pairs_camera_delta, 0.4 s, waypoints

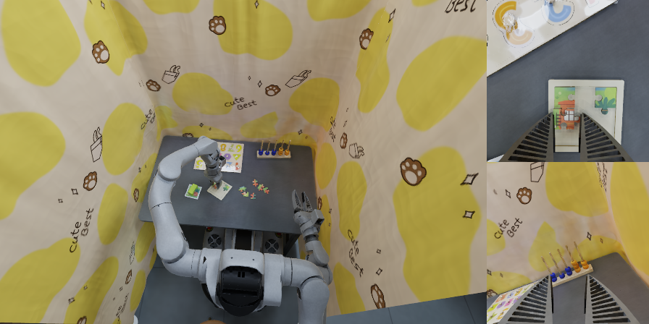R 283 163 1295, -8 -73 68, 90 23 37, 47. L -166 140 1523, -2 54 84, 83 48 -29, 35. Camera 1384, 2 -54 -84

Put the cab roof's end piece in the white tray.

R: position x=+0 y=+1 z=+0 rotation rx=+0.0 ry=-0.1 rz=-0.1 grip=+1 | L: position x=+1 y=+1 z=-1 rotation rx=+0.1 ry=+0.3 rz=-0.1 grip=+13
